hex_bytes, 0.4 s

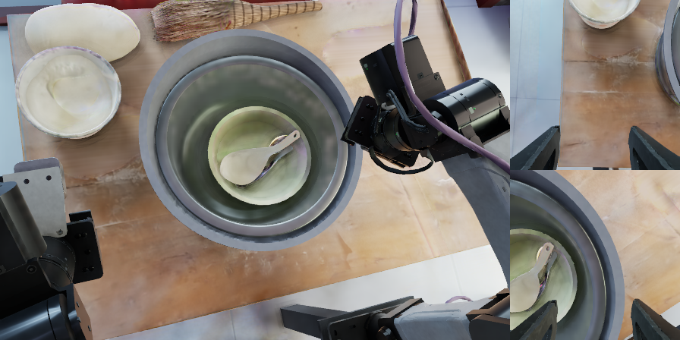R 326 610 223, 16 95 26, 93 -5 -38, 48. L -107 571 62, -10 88 46, 97 -1 22, 46. Camera 854, 22 94 24, 97 -23 0

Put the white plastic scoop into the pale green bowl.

7FC8057FA80180180175280080080080080080079A
